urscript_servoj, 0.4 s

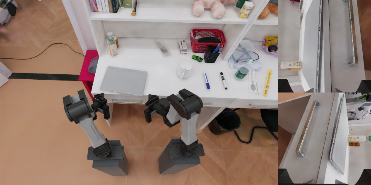R joints 27 113 18 71 -15 -88, 346 -48 12, 67 63 -39, 38 16 91, 43. L joints 26 111 24 43 55 115, 366 274 15, 74 -55 -39, -43 6 -90, 41. Camera -170 47 959, 51 -2 -86, -3 -100 0
servoj([0.4640, 1.9720, 0.3108, 1.2426, -0.2640, -1.5373]) # right
rq_move(107) # right
servoj([0.4571, 1.9322, 0.4246, 0.7575, 0.9655, 2.0084]) # left
rq_move(113) # left

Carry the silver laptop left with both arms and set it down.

halt
